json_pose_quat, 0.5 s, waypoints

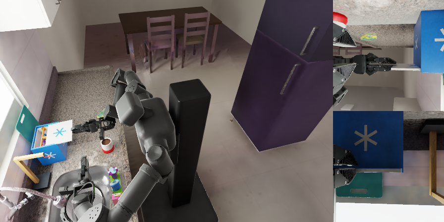R 467 -312 170, 100 4 0, 0 0 100, 6. L 393 -88 130, 2 -100 0, 0 0 100, 32. Camera 96 690 1164, -19 -70 -69, -96 26 0
{"right": {"position": [0.467, -0.312, 0.170], "rotation": [0.489, 0.488, 0.513, 0.509], "gripper": 0.006}, "left": {"position": [0.393, -0.088, 0.130], "rotation": [0.706, 0.708, 0.006, 0.008], "gripper": 0.032}}

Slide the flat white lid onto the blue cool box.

{"right": {"position": [0.482, -0.311, 0.171], "rotation": [0.490, 0.487, 0.512, 0.510], "gripper": 0.000}, "left": {"position": [0.393, -0.087, 0.129], "rotation": [0.707, 0.708, 0.006, 0.008]}}
